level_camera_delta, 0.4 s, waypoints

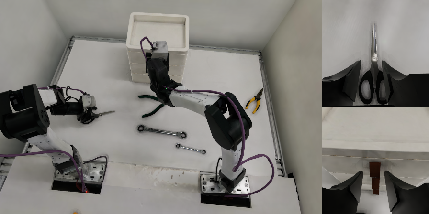R -3 678 588, -3 16 99, 100 3 3, 42. L -293 862 420, 77 58 27, 28 8 -96, 38. Camera 896, 2 89 46, 100 -2 0

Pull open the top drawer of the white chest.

R502506506499500497499 L502521498491499503501
